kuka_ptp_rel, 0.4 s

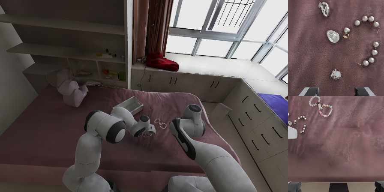R joints 0 -39 -1 -158 1 121 45, 337 -280 356, 4 2 -100, -1 -100 -2, 78. L joints -22 28 -11 -132 15 162 1, 439 -18 85, 5 -3 -100, -3 -100 3, 40. Camera -111 -7 1148, 71 1 -71, 4 -100 3

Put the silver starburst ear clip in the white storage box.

L: PTP_REL {A1 -0.04, A2 0.45, A3 0.10, A4 0.33, A5 0.14, A6 0.12, A7 -0.07}
L: GRIP(41.6)
